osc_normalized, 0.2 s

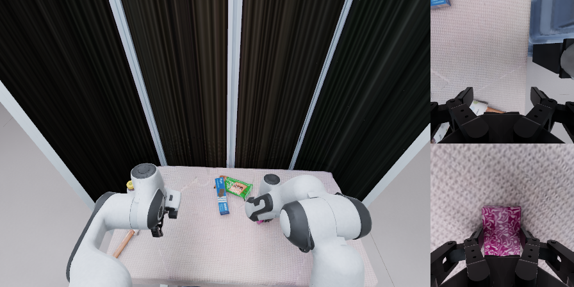R 516 -183 16, 0 0 -100, -83 -56 0, 53. L 325 257 309, -1 2 -100, -100 2 1, 85. Camera -64 29 1151, 70 3 -72, 3 -100 -2

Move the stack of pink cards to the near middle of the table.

[-0.001, 0.001, 0.008, 0.000, 0.000, 0.000, -0.24, 0.000, 0.000, 0.000, 0.000, 0.000, 0.000, -1.00]
